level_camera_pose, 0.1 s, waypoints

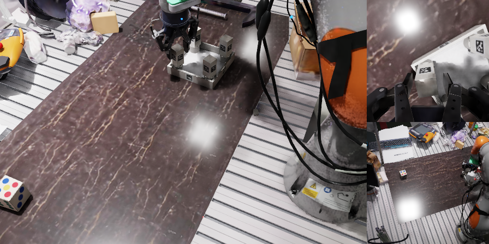R -39 681 863, 1 100 0, 86 -1 50, 55. Camera 756, -2 76 65, 100 3 0
R490670466501600500586499550055

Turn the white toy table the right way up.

R490670466500600501558499582056
